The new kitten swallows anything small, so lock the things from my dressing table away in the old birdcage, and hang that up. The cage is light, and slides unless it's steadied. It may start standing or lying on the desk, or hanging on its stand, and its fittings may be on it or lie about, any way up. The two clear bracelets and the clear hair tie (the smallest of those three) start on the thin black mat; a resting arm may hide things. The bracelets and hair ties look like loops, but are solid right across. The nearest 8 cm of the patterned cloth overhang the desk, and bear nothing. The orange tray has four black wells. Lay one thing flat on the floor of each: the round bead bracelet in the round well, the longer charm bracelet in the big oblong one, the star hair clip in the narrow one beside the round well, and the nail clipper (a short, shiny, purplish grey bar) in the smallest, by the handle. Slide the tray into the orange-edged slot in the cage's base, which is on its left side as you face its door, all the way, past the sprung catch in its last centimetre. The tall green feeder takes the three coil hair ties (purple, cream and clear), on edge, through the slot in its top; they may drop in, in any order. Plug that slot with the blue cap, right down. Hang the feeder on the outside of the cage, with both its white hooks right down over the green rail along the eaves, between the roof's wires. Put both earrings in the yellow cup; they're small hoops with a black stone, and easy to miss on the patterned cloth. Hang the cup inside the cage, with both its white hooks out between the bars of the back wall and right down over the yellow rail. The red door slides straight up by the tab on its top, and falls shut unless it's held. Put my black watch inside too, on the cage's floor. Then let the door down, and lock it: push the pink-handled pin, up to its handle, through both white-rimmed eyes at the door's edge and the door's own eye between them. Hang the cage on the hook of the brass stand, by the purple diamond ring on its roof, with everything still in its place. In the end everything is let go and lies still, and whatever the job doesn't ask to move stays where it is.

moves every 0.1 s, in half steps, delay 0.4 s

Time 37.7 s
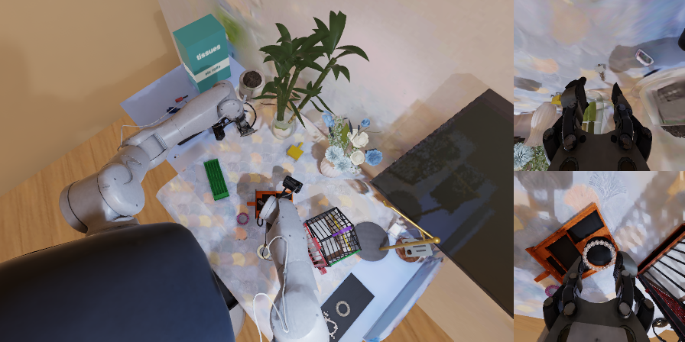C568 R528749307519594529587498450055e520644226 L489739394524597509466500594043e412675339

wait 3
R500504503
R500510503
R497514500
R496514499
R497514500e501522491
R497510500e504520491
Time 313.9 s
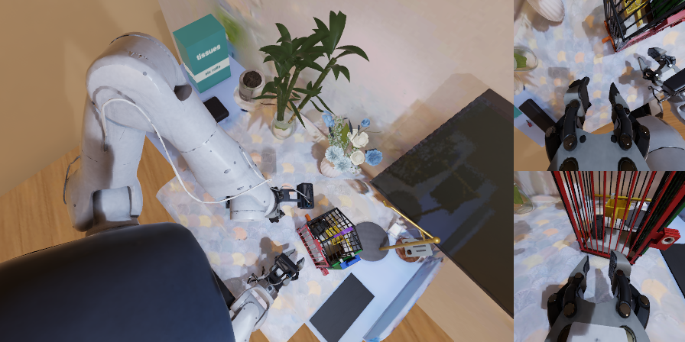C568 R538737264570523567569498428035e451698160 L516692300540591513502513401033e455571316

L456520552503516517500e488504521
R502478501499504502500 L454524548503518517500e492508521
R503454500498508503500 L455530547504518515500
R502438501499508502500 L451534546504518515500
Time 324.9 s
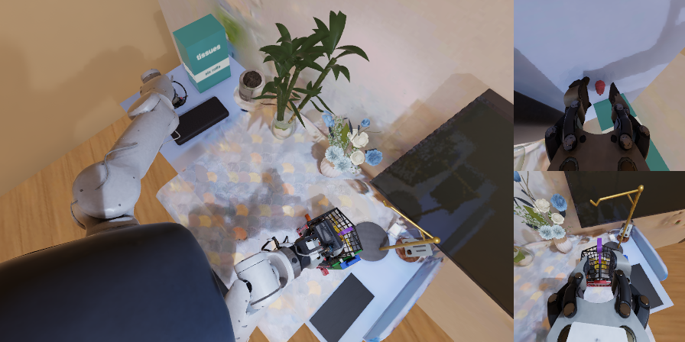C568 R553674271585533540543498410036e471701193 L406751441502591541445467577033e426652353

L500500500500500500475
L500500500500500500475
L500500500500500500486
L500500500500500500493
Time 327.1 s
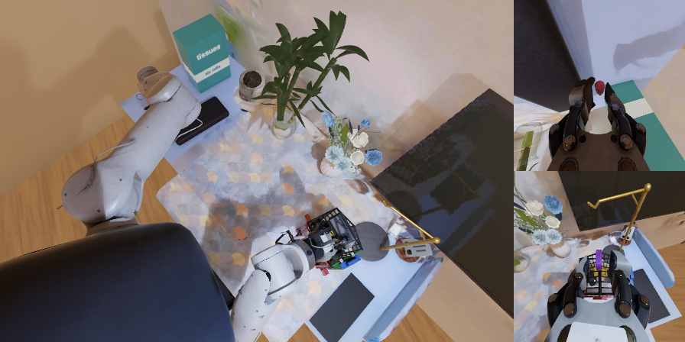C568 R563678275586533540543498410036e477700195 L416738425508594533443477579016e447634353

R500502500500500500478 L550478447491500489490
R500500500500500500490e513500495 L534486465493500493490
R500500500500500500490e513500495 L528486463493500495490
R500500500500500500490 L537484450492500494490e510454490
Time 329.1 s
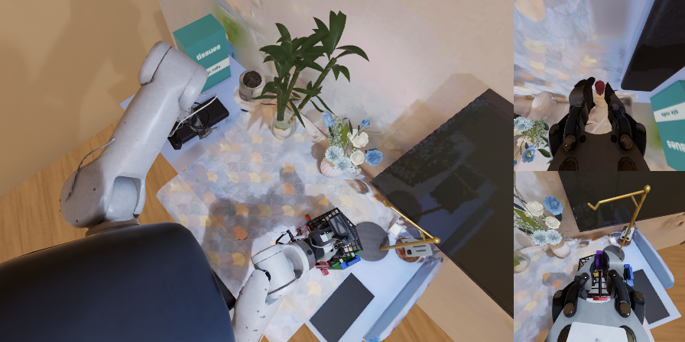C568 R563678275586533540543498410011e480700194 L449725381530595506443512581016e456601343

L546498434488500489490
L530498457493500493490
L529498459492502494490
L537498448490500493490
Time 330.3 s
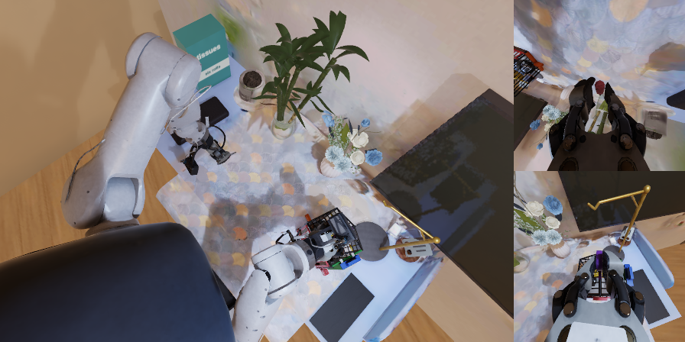C568 R563678275586533540543498410011e480700194 L471724351544589487447537577016e455594340

L543498435490502490490
L525500457492502494490
L527498455492502494490
L536498445490500493490
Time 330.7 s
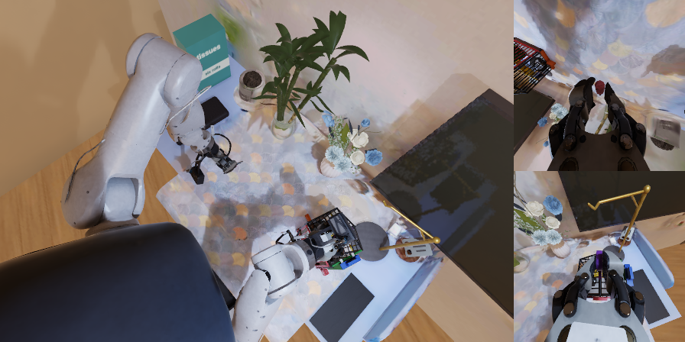C568 R563678275586533540543498410011e480700194 L476723343547586483449543574016e455593340

L541498434489500492490
L525500457492500494490
L525500457492502494490
L535498446490500493490
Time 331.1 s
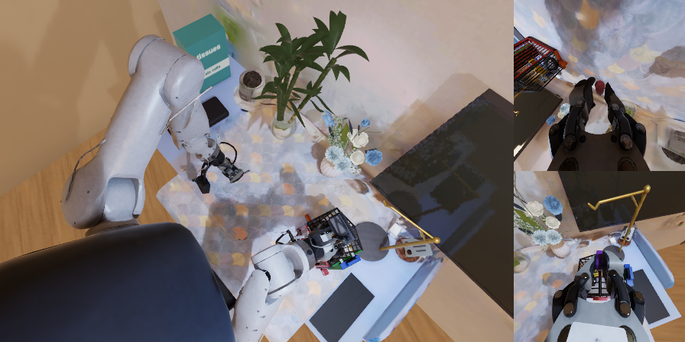C568 R563678275586533540543498410011e480700194 L484723331552582477452551571016e456594340

L541498434489500492490
L527500455492502494490
L524500456492502494490
L535498446490500493490
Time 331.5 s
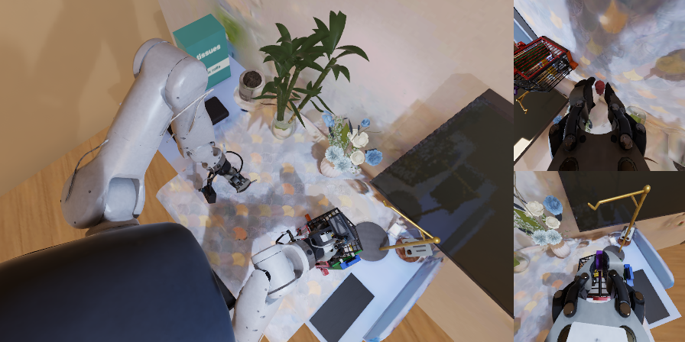C568 R563678275586533540543498410011e480700194 L490722323556578473454556569016e458596340

L541498434489500492490
L525500454492502494490
L522502454492502494490
L533500445489500492490
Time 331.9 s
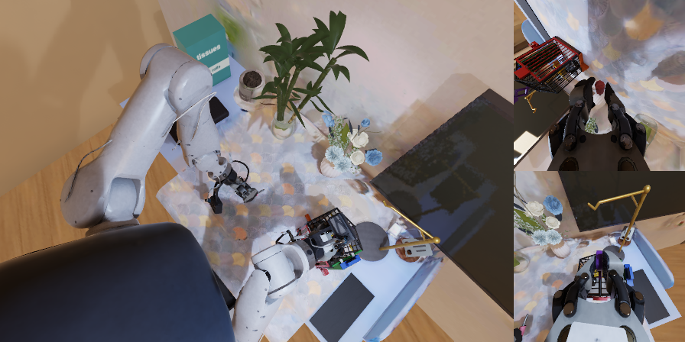C568 R563678275586533540543498410011e480700194 L496722314559574468457563565016e460599340

L540500433487502491490
L525500457492502494490
L524500456492500494490
L533502445490500493490
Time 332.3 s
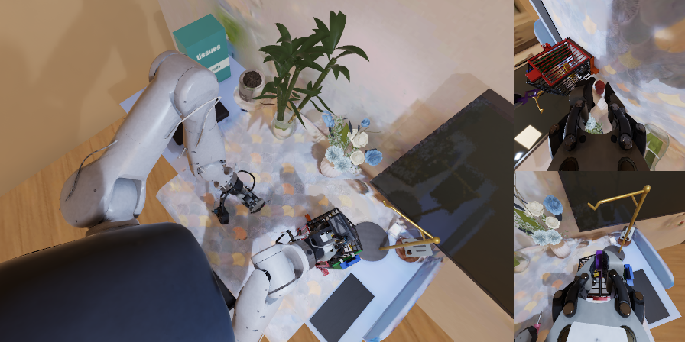C568 R563678275586533540543498410011e480700194 L504722302563568462461570560016e463603339

L538502432489502492490
L524500456492502494490
L522502454492500494490
L532504444490500493490
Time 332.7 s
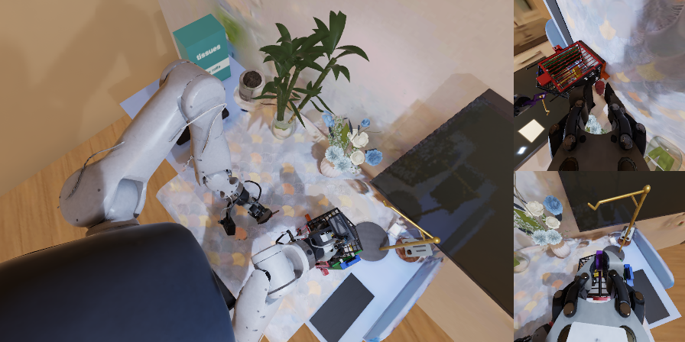C568 R563678275586533540543498410011e480700194 L509722294566563459464574557016e465608339

L537504430487502491490
L524502456492500494490
L521502453492500494490
L530502443490500493490
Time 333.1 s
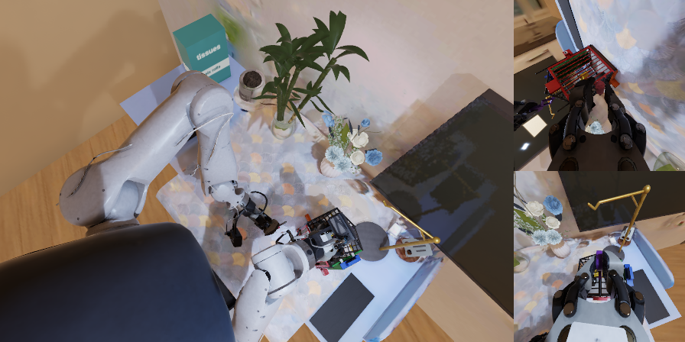C568 R563678275586533540543498410011e480700194 L515722284569557455468579552016e469613337

L534504431487502491490
L524502456492502494490
L522504454492502494490
L532502444489500492490
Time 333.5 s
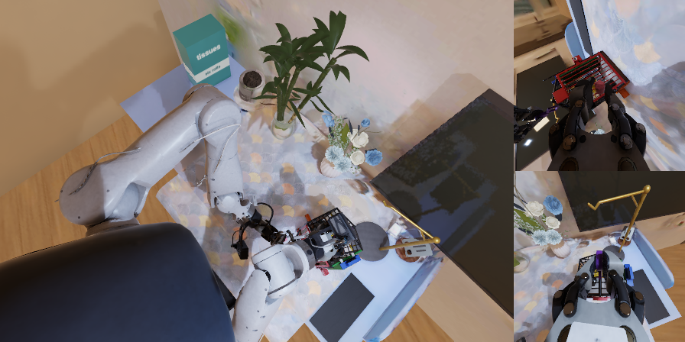C568 R563678275586533540543498410011e480700194 L521723274571551452472584547016e473620334

L534504431487500491490
L522502454492500494490
L521502456493500495490
L528502453492500494490
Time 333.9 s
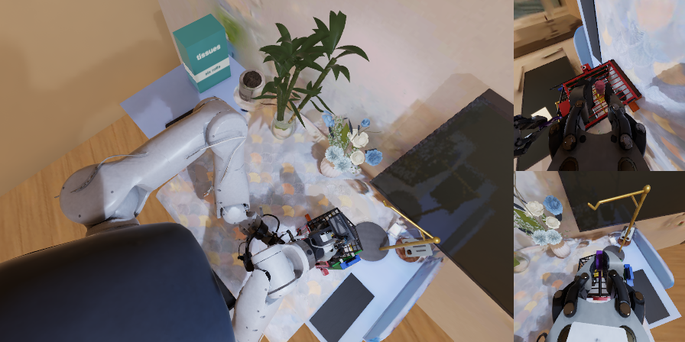C568 R563678275586533540543498410011e480700194 L527724264573544448477588542016e477627330

L524500451491502496490
L519502462492500497490
L510500478e498520496
L510500482e498514499
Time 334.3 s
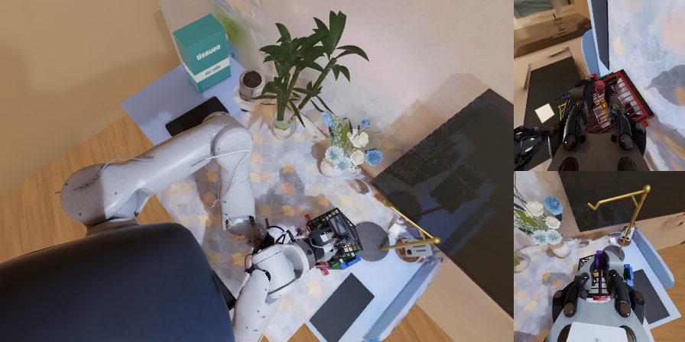C568 R563678275586533540543498410011e480700194 L533724254575537446482591537016e480633325

L513500485
L514498480
L510500482
L508500486
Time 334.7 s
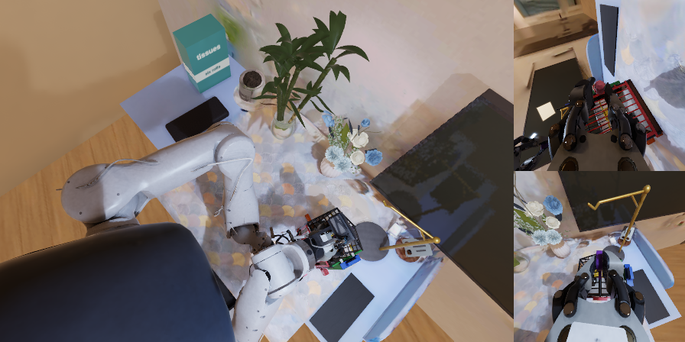C568 R563678275586533540543498410011e480700194 L536725248576534444483593533016e482638322

L506500487
L508500486
L508500486
L504500491
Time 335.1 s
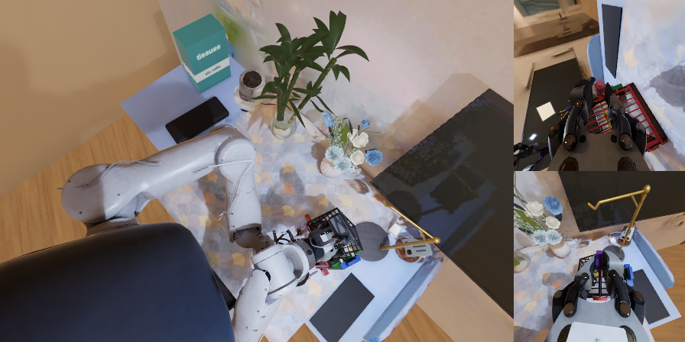C568 R563678275586533540543498410011e480700194 L539725245576533444483593533016e482639320

L502500494
hold
hold
hold
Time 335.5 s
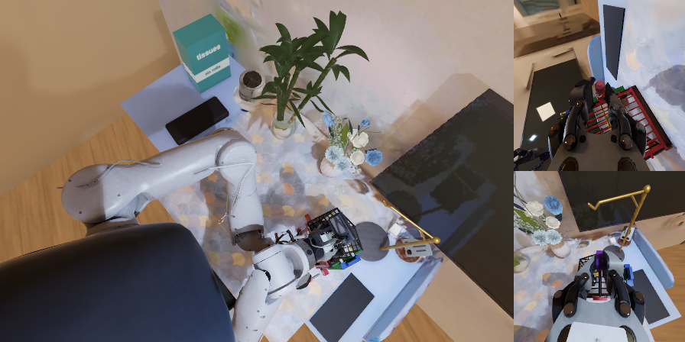C568 R563678275586533540543498410011e480700194 L540725243576533444483593533016e483639319

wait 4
L508500503
L513500506501502498490
L513498506
L511498508
L513498509
L510498507
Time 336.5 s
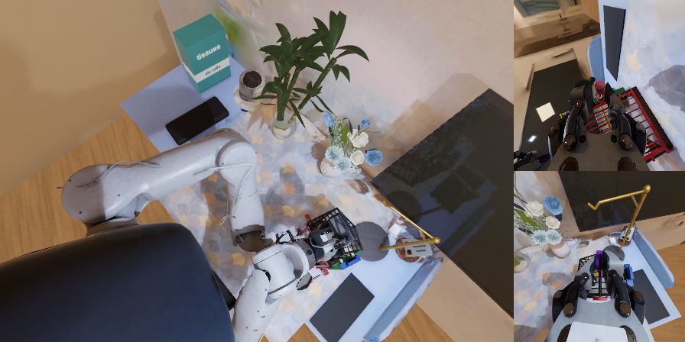C568 R563678275586533540543498410011e480700194 L541725243576533444484593533016e483639319

L511496505
L513496506
L510496507
L510496507
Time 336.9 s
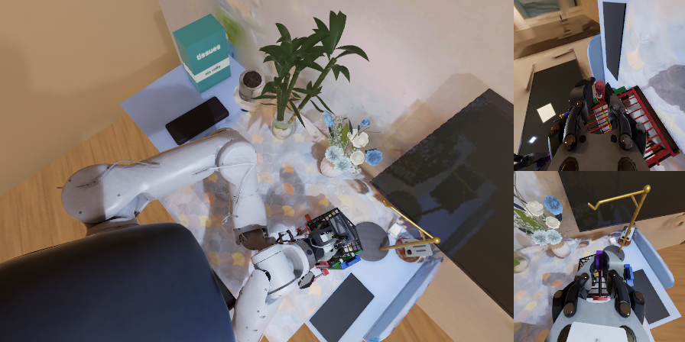C568 R563678275586533540543498410011e480700194 L543725244575533443484593534016e483639319

L505498503
L503498502
hold
hold
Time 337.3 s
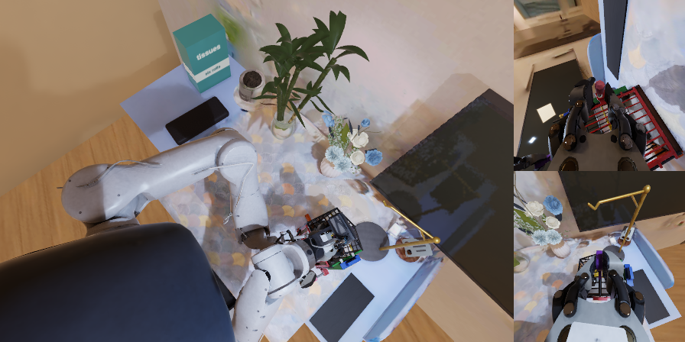C568 R563678275586533540543498410011e480700194 L544725244575533443484593533016e483639319

L507498505
L511498508
L510498507
L511498505498500499490
L513498506
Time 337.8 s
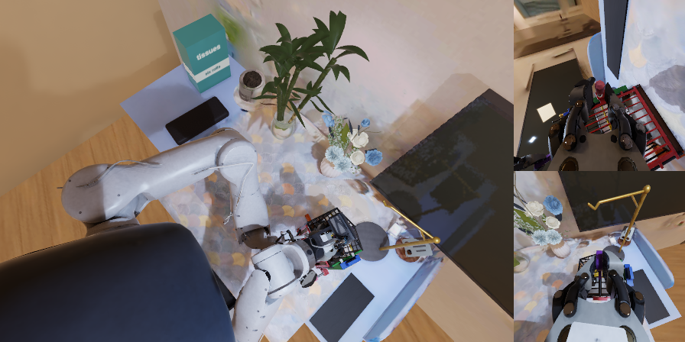C568 R563678275586533540543498410011e480700194 L545725244575533443484593533016e483639319

L510500507
L511500505
L513498506
L508498506
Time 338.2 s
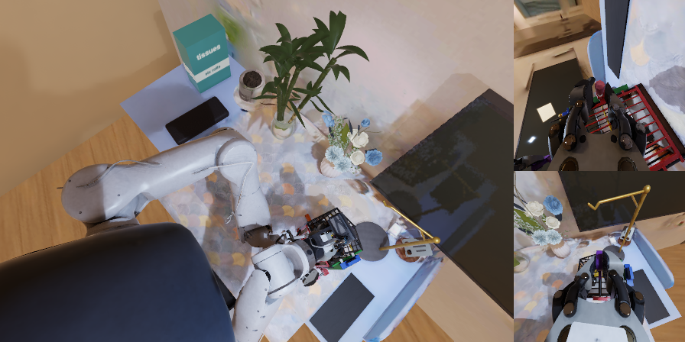C568 R563678275586533540543498410011e480700194 L547724245575533443484593533016e483639319

L508500506
L513500506
L513500506
L511500505
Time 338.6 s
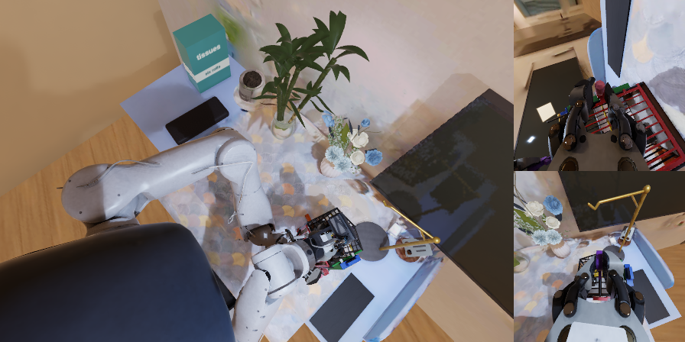C568 R563678275586533540543498410011e480700194 L549724247576532443485593533016e482639319

L509498504
L500500500
hold
hold
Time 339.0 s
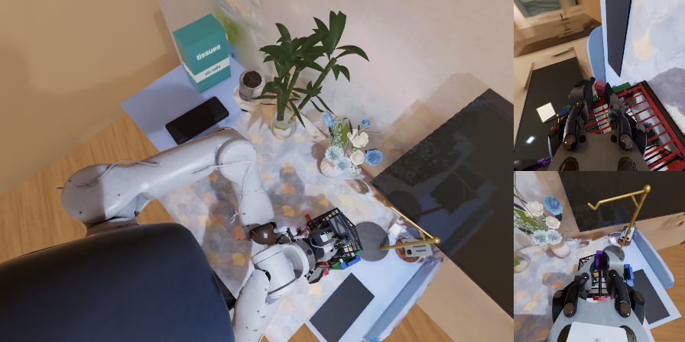C568 R563678275586533540543498410011e480700194 L550725247575532443485593533016e482639319

hold
hold
L500500500500502500518
L500500500500502500518
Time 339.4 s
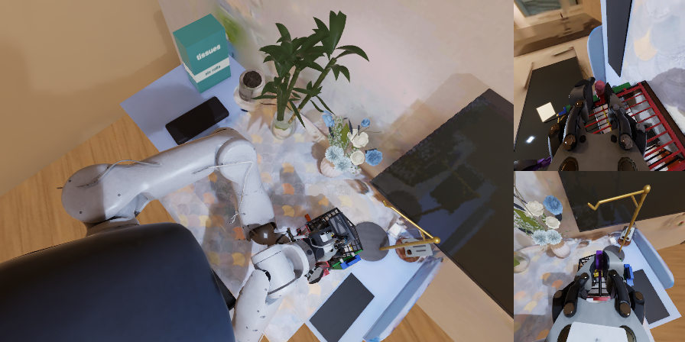C568 R563678275586533540543498410011e480700194 L550724247576532443485593532016e482639319

L502500501500500500514
hold
hold
hold
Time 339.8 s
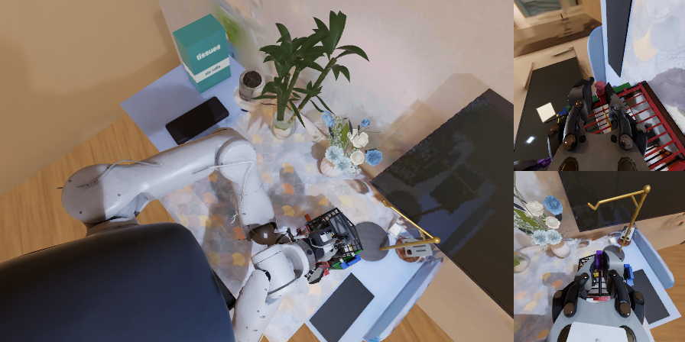C568 R563678275586533540543498410011e480700194 L550725247575532443485593533030e482640319

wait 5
L472494505
L443488511
L424488510
L424488510
L447492507
